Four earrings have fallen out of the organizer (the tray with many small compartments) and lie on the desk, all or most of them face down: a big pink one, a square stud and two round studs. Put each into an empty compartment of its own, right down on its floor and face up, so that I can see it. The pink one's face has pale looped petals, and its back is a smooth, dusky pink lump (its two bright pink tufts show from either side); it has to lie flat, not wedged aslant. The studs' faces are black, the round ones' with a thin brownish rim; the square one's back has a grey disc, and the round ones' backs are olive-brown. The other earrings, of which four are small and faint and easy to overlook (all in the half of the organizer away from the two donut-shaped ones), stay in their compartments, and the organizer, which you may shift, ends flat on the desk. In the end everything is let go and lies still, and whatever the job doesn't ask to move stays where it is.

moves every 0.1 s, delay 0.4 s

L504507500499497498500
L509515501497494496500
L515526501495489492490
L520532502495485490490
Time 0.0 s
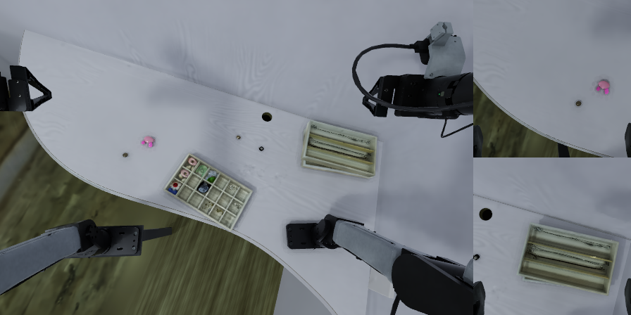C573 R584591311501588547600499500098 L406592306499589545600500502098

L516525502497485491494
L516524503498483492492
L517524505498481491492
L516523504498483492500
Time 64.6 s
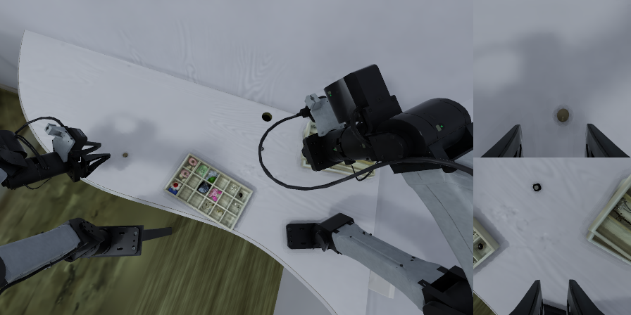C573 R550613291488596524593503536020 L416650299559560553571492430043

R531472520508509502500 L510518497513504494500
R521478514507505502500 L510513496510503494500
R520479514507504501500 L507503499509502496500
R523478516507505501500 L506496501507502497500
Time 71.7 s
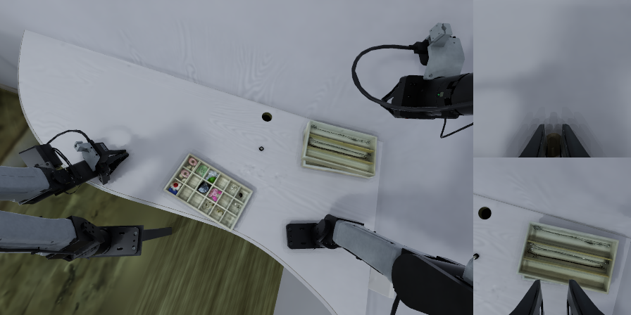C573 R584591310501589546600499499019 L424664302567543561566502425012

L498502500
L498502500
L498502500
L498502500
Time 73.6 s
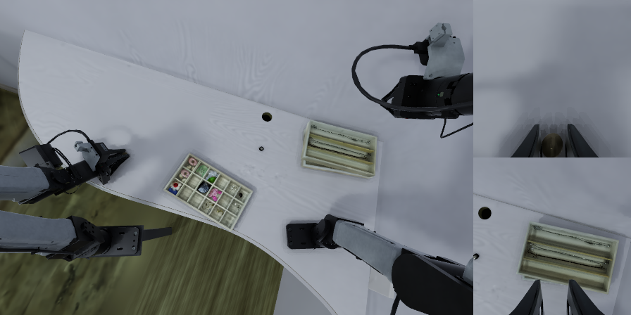C573 R584591310501589546600499499019 L424664302567543560566501425018

L501502497498500499495
L501502497498500499495
L502502497498500499507
L502502497
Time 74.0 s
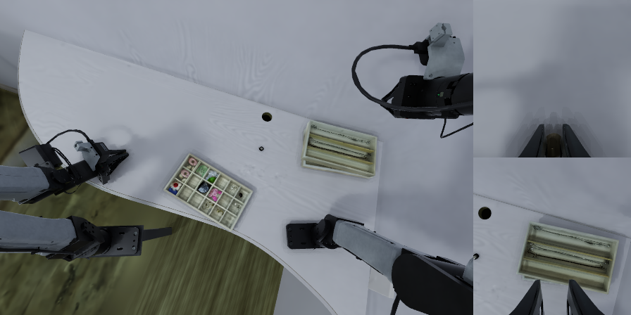C573 R584591310501589546600499499019 L424664302567543560566502425012

L502502497
L501502497
L501502497
L501502497
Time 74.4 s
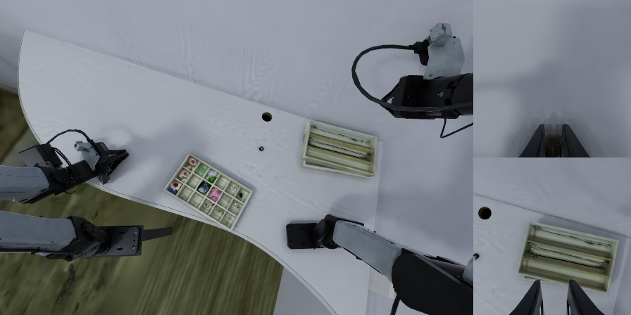C573 R584591310501589546600499499019 L424664302567543560566501425012

L502502497
L502502497
L505500502495501501500
L507497506492502503500
L511493514485504507500
L513489521481505509500
L513486525479505511500
L513482526480505511500
L513479525481505512500
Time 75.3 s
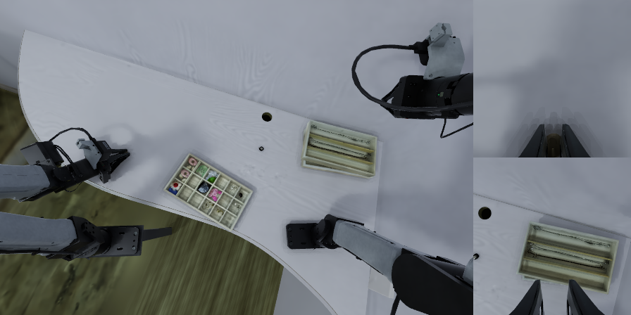C573 R584591310501589546600499499019 L425664303567547557565500424012

L514479524482506512500
L514482521482506513500
L515487517482506514500
L515488515483507515500
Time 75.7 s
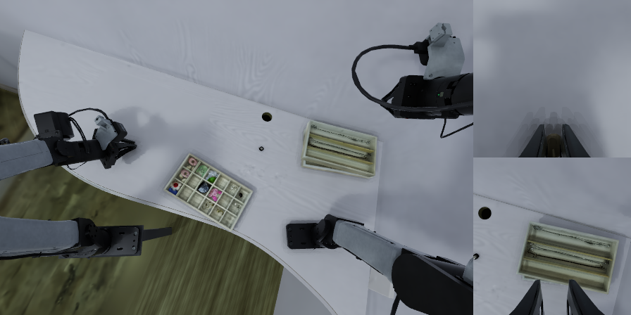C573 R584591310501589546600499499019 L430662310562569538558492419012

L515488514485507515500
L513489514487508516500
L512491512488508517500
L513492510489509517500
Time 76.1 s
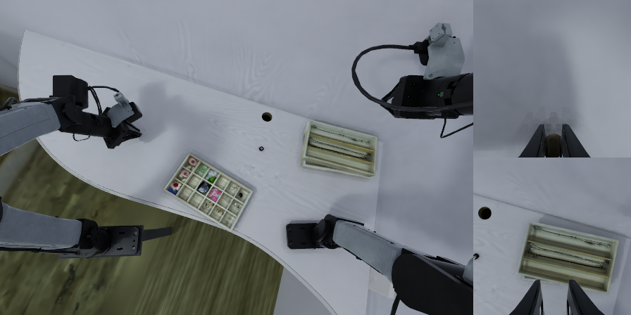C573 R584591310501589546600499499019 L435659317549585519553488416012

L514493509490509518500
L514494509492510518500
L515494509493510518500
L514495508495510519500
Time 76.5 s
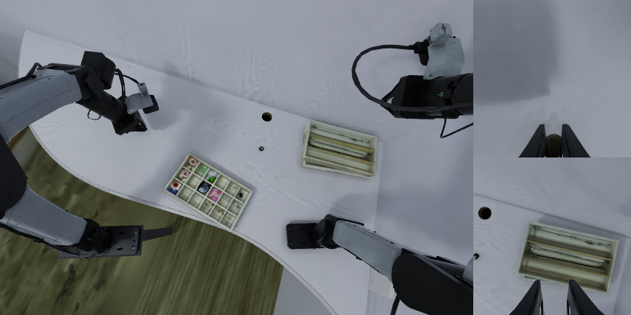C573 R584591310501589546600499499019 L439657321531595501546486412012

L514495508496510519500
L513496507497510519500
L512496508498511519500
L510498507499511519500
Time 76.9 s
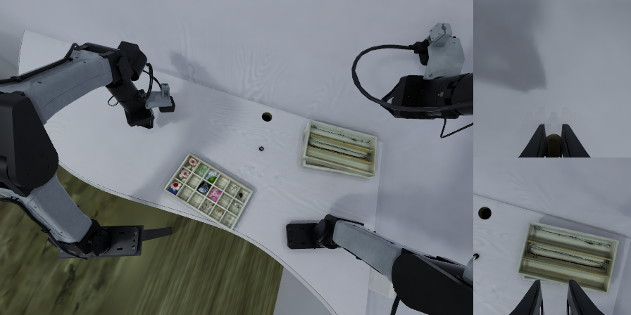C573 R584591310501589546600499499019 L443658324507599489537487408012

L508498506500512519500
L504501499502512518500
L500503495503512518500
L496507486504511515500
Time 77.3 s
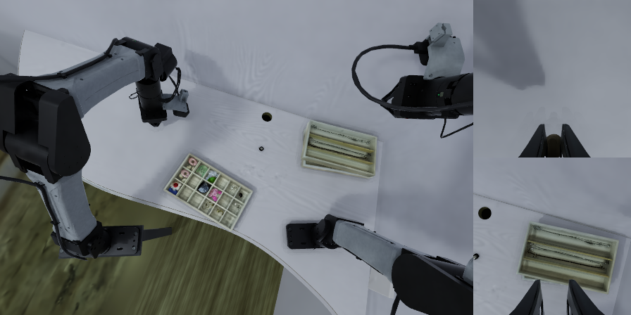C573 R584591310501589546600499499019 L447658325481597486525491404012

L493511480504510513500
L509510489505505506500
L529503506509502499500
L545498518511499494500
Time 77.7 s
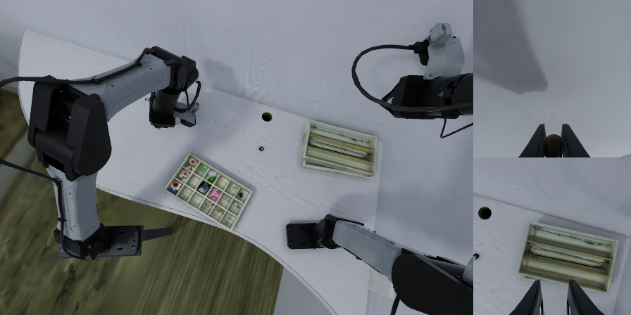C573 R584591310501589546600499499019 L447660323458590490511494401012

L549501516508497493500
L545504508503496495526
L539503501500495496526
L528500498499495495516
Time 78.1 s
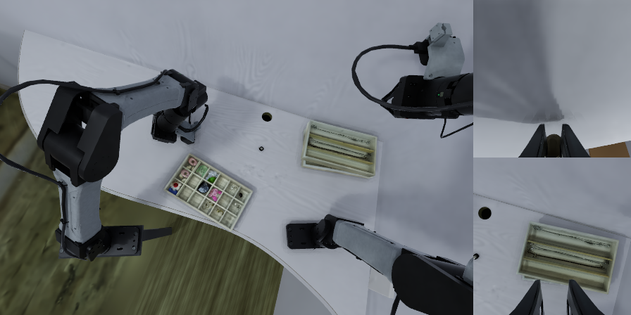C573 R584591310501589546600499499019 L447664317446584495502495400012

L520493496498494487500
L514488495497493480500
L513487496498493473500
L512486499500494468500
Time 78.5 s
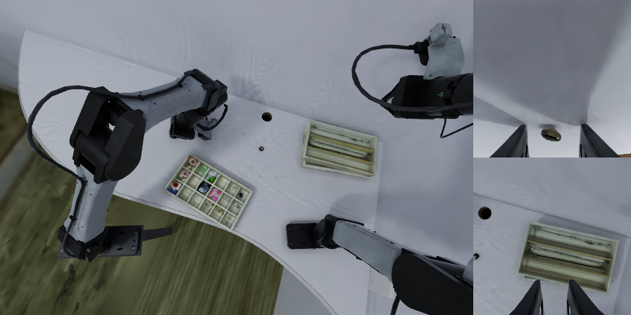C573 R584591310501589546600499499019 L460665322446584500500501400037

L511487504503496465506
L512489508506499465506
L516492510506500470500
L518493512507501473507
